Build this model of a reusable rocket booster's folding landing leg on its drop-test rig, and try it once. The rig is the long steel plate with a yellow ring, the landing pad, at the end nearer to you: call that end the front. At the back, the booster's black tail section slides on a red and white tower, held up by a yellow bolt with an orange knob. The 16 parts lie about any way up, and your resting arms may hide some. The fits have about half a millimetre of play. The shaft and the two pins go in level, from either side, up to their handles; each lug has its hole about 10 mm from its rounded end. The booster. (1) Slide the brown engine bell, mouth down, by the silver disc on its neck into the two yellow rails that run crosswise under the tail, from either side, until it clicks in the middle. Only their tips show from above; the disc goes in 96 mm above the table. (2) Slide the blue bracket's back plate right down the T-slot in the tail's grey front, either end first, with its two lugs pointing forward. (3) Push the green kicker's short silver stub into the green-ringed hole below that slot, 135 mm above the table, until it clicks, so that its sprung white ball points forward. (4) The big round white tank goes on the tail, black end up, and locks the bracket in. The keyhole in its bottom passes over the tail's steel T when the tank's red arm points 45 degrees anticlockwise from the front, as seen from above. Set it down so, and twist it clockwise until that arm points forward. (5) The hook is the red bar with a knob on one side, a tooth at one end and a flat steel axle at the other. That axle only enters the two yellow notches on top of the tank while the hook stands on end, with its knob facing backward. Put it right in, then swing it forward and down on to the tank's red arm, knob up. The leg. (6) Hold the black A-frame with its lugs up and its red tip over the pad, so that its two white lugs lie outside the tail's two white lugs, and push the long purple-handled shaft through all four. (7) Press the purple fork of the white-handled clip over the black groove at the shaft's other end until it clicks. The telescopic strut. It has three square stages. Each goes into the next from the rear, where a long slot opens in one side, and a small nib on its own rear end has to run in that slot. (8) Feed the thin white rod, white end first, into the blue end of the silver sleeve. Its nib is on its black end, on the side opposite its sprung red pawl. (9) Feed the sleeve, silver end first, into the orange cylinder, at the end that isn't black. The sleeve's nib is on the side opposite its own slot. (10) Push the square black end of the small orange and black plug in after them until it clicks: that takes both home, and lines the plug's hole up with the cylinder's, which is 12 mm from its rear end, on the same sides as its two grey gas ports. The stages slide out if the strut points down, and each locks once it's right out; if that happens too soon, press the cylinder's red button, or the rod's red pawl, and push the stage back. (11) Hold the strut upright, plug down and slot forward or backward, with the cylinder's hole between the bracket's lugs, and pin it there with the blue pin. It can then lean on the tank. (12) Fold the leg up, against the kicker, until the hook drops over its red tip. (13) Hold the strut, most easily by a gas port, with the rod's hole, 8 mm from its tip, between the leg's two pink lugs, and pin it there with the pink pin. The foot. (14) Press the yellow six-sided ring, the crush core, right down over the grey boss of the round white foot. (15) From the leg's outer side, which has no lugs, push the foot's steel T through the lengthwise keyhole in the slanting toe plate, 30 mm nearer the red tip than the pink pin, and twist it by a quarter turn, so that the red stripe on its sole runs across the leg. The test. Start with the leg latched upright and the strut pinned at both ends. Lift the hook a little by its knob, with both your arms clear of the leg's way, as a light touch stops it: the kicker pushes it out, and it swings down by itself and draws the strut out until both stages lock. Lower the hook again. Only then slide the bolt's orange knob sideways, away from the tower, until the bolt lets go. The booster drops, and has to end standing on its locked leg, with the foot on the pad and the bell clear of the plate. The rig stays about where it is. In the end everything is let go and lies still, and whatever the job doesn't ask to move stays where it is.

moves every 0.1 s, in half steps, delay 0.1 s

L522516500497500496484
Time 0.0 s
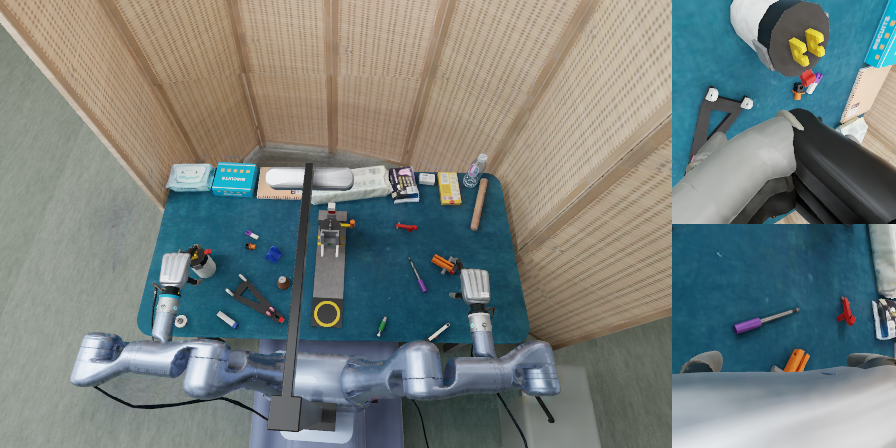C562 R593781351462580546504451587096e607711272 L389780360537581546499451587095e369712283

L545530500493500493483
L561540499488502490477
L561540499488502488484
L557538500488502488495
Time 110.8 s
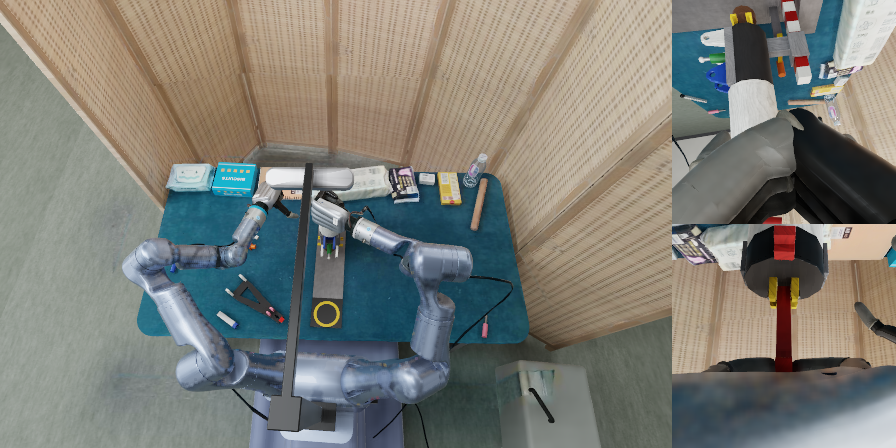C562 R493726390504553585400501504011e550661316 L468752403578563507503485599090e400684327

R498510478531500503493
R500510478533500502493
R500512480533500500493
R499514480533500500493
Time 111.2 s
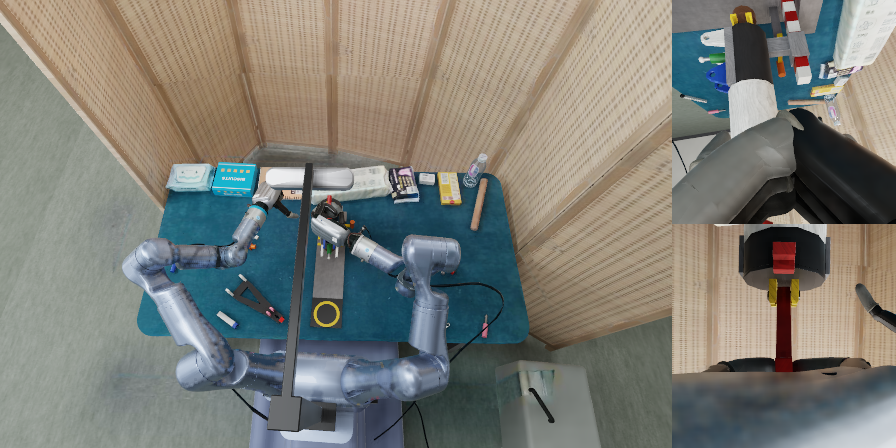C562 R493728386504529596400501504011e549672325 L468752403578563507503485599090e400684327

R499514480535500502493
R499516482533500502493
R499516484533500500493
R499518484535500500493
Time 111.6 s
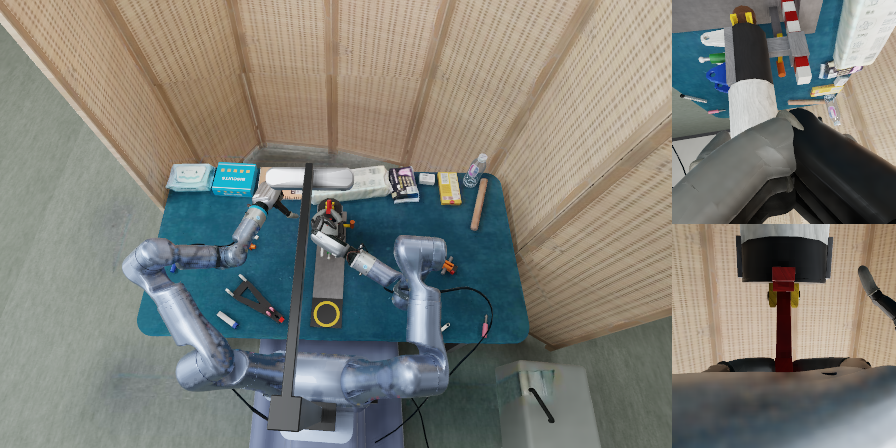C562 R493730382505503600400500505011e548689332 L468752403578563507503485599090e400684327

R499518484535500500493
R500520486535498500493
R498520488536498500493
R500522490536500498493
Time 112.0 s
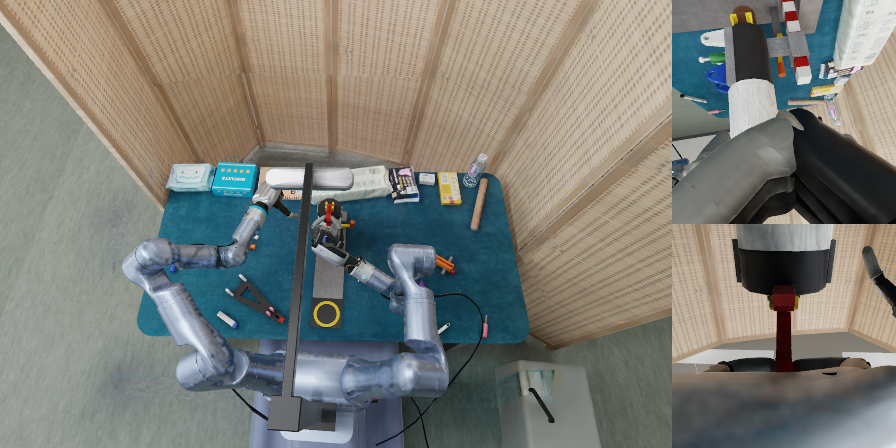C562 R493734378504473596400500505011e548708334 L468752403578563507503485599090e400684327

R500522490536500498493e517574491
R501520492532500498493e520568486
R499518496526500499493
R499516496524498498493
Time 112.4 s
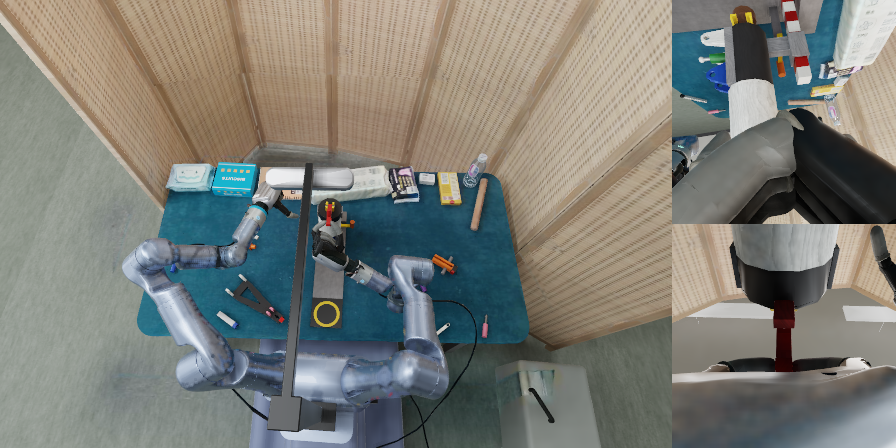C562 R493738377504451587400500505011e549722332 L468752403578563507503485599090e400684327

R499514496524498498493
R499516496524500498493
R499516496524500498493
R500510498514500500493
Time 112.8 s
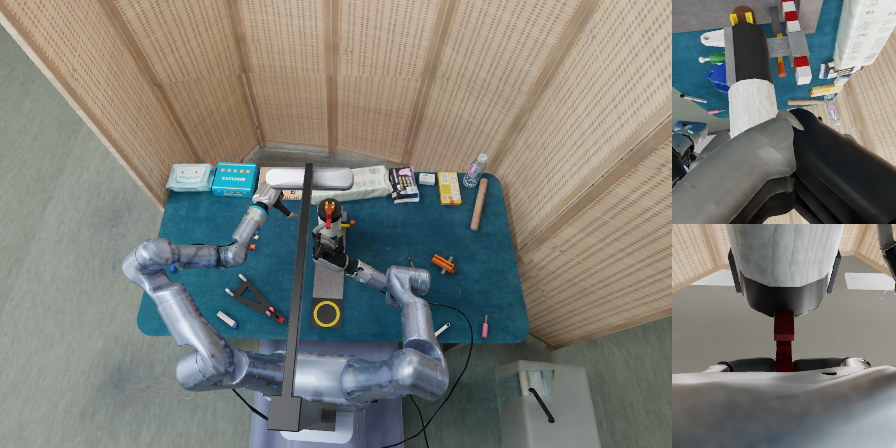C562 R493741376504438579400500505011e549730330 L468752403578563507503485599090e400684327

R500504500
Re512502498
Re512500498
hold
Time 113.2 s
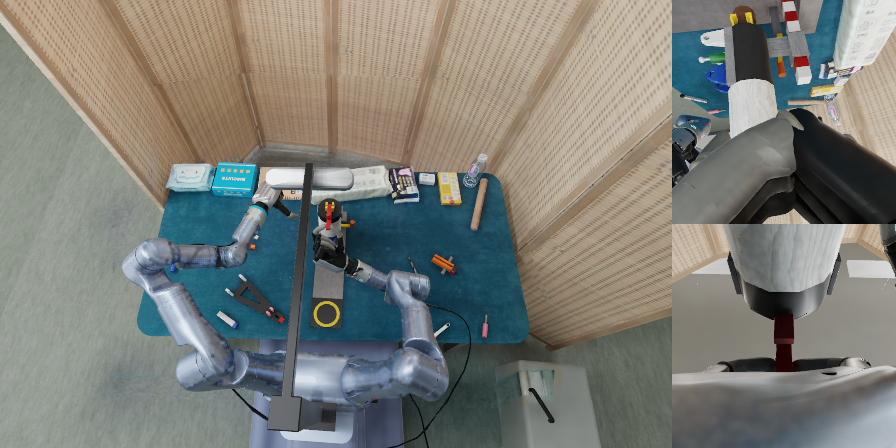C562 R493741376504435576400500505011e549734328 L468752403578563507503485599090e400684327

hold
hold
hold
R498500500500500500525
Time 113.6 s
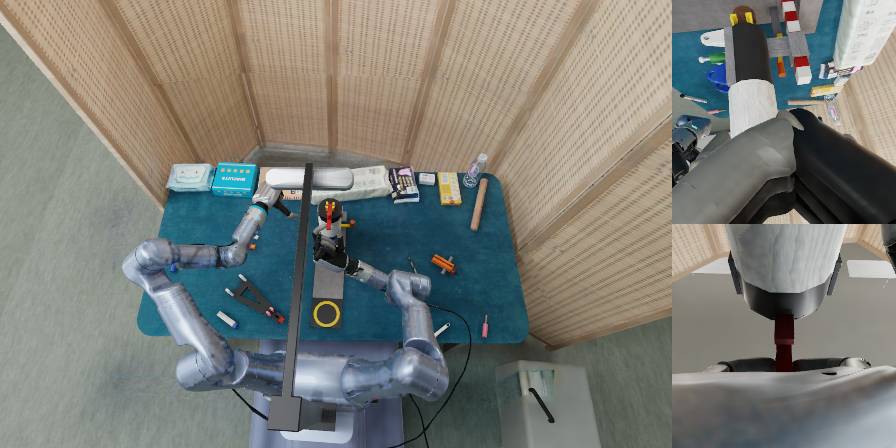C562 R493741376504435576400500505011e550734328 L468752403578563507503485599090e400684327

R498500500500500500525
R500500500500500500514
R502498498500500500505
hold
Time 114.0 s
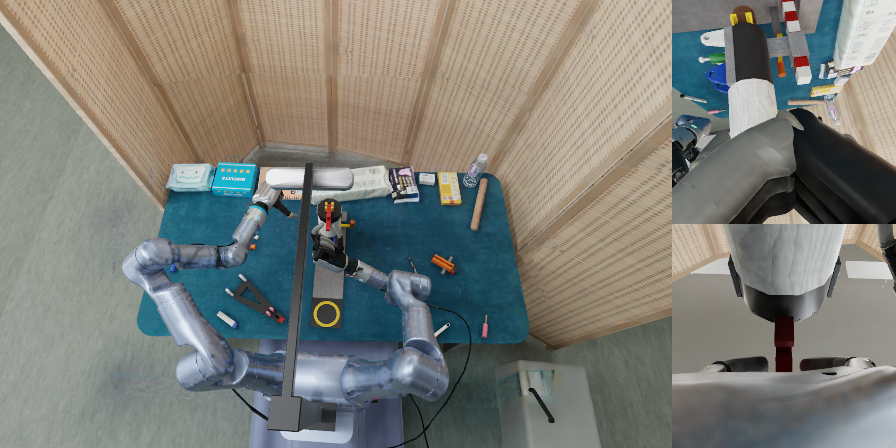C562 R492742376503436576400501505025e550734328 L468752403578563507503485599090e400684327

hold
hold
R498506490
R499514484
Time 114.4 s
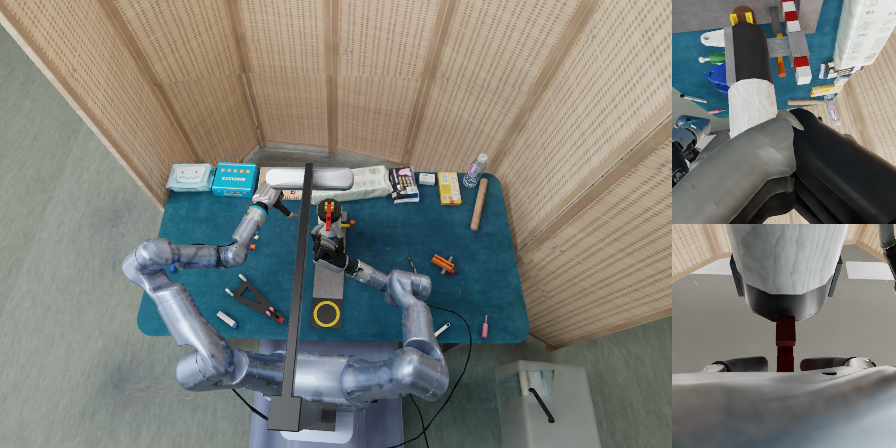C562 R493742376503435576400501505025e550734328 L468752403578563507503485599090e400684327

R499518482
R500514486
R500510488
R500510488
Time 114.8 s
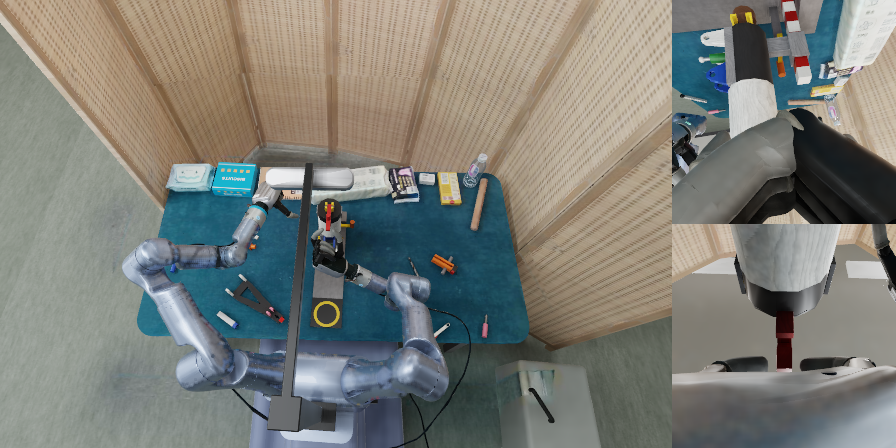C562 R492744373503435576400500505025e550736327 L468752403578563507503485599090e400684327

R500512488
R500512488e515512491
R501508492e515508493
hold
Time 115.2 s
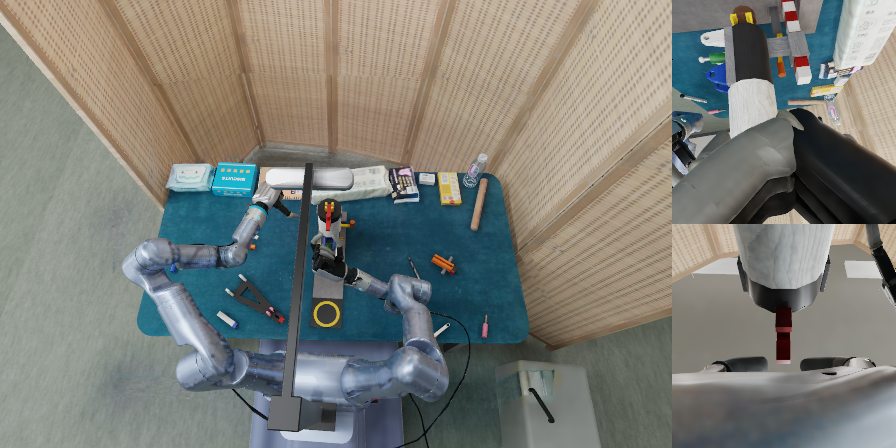C562 R492746370503435576400500504025e551738326 L468752403578563507503485599090e400684327

hold
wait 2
R506504491490502504500 L489520482500504510495
R515510481483506505500 L475540464500506520495
R525504483477508508500 L468554455498508523491
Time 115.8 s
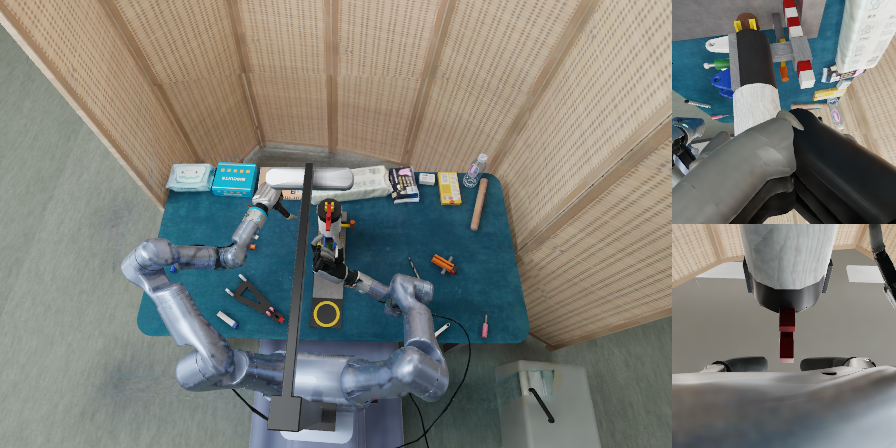C562 R493747369505438579400500506025e552737326 L466755401574566506506484599090e399684327

R531496492475508508500 L470554455498510523492
R534492496477508508500 L468554455498508523500
R538492497477510508500e540480499 L468552455498508521493
R540492497477510508500e546482496 L469552453497510519493
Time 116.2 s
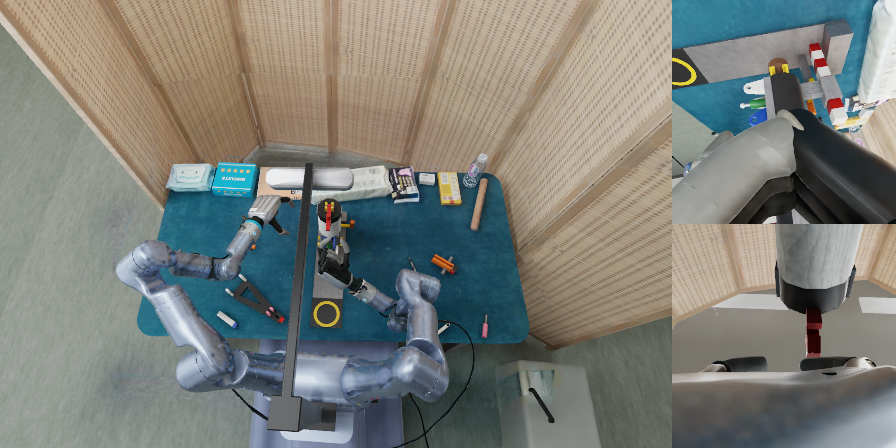C562 R499747367513453587401496512025e557733327 L460765392562578501515486598081e398684326

R540492497477508510500 L467554453498510521500
R526496497487506506500 L478536469498506513500
R528494497487506506500 L481534471498506511500
R538494497481508509500 L475544462501510516500
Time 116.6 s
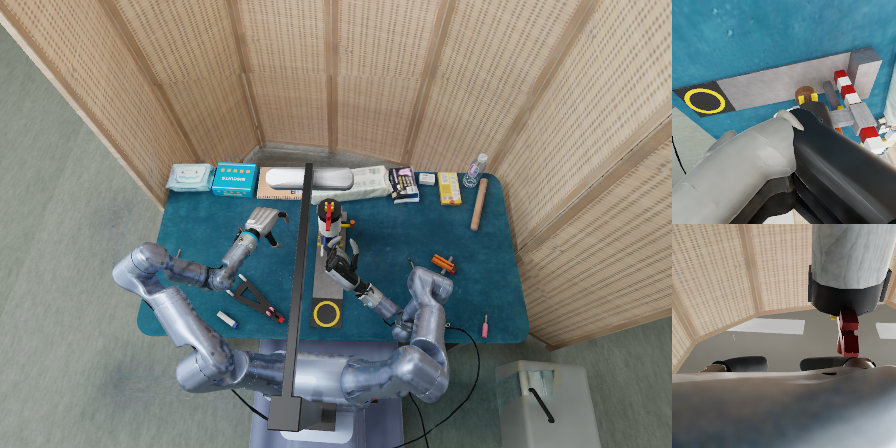C562 R507745366521466592402492519025e565730326 L455774384552586497524489596076e395687325

R546492498480508512500e549484487 L467556453499510518500
R530496497487506506500e542490486 L478536469498504513500
R530494499487506506500 L479534471498504513500
R538494497481506509500 L477542461500510514500
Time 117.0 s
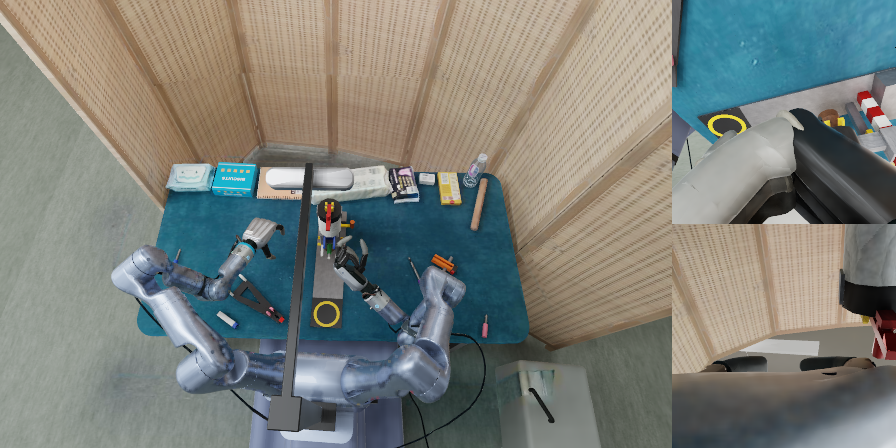C562 R514744366527478594404489525025e571728324 L450782377541591495531491595076e393691325

R548492498480510512500 L469554451499512516500
R532496498487506508500 L476534470500506510500
R532498498487506508500e537490481 L479534471502506510500
R542496499482508511500e546484476 L475542462502510514500
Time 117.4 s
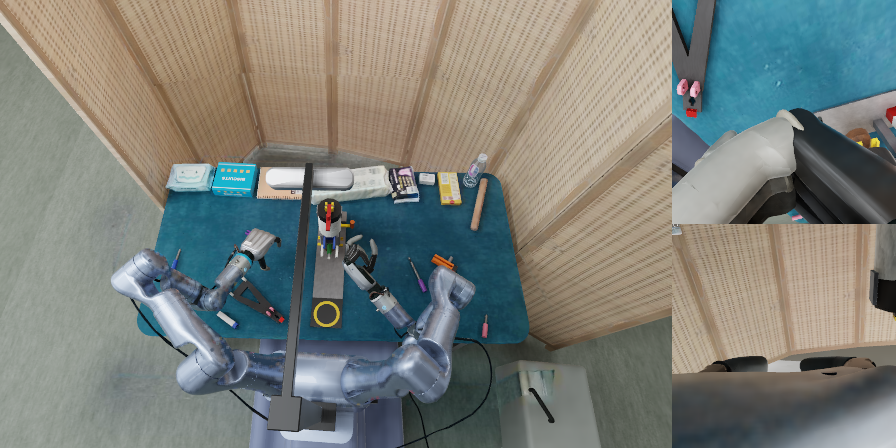C562 R521743366532490594406486531026e575725323 L446789370533594493538494592076e392695325

R549494500480510514500 L467556451499508516500
R530496499487506508500 L477534474502504510500
R532498498487506508500 L479534471502506510500
R542500499484508511500 L471542464504510513500
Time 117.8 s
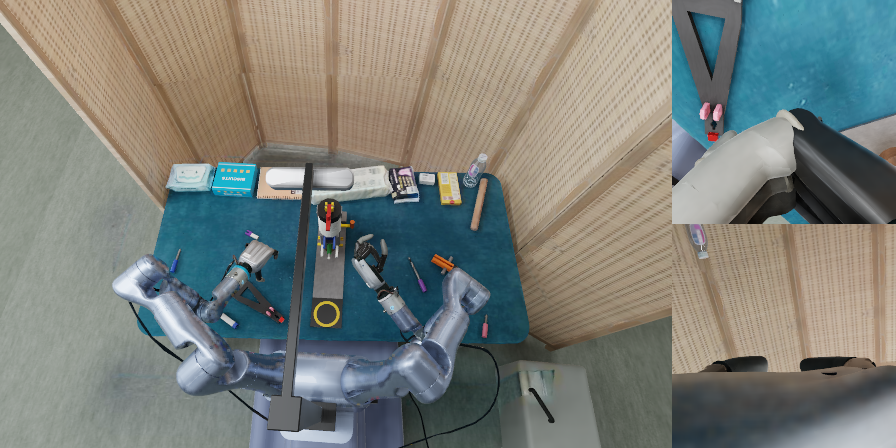C562 R529742365537504593409482538026e583721319 L441798363523597494545495589076e389703324

R551498499482510513500e538476473 L465554451503510516500
R532500498489508508500e530486476 L475534472502504510500
R533500500489508508500 L479534471502504510500
R541504501484508513500 L475542464504510513500
